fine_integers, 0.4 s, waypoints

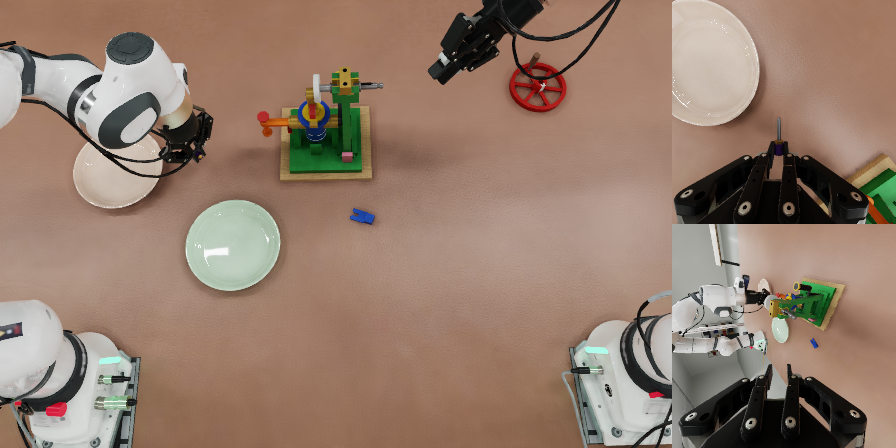R 438 -157 331, -41 68 -61, 18 -59 -79, 27. L 441 321 59, 0 -2 -100, 74 -67 1, 18. Camera -66 13 1039, 33 1 -94, -2 -100 -2
43800,-15736,33063,-22031,-4392,3708,2735,44134,32124,5902,28565,12668,-34,1761

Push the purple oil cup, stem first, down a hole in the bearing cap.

43784,-15717,33081,-22037,-4386,3708,2691,43736,31837,6090,28550,12717,-300,5
